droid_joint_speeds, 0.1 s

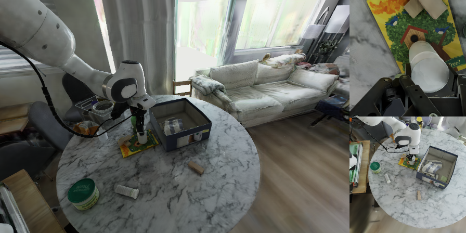R joints -30 23 25 -118 -15 140 52, 589 -64 92, 0 0 -100, 75 67 0, 50. Camera 229 -515 583, 67 46 -59, 58 -82 2

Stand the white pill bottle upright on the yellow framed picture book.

[0.00, 0.01, 0.00, 0.02, 0.00, 0.00, 0.00, 0.90]
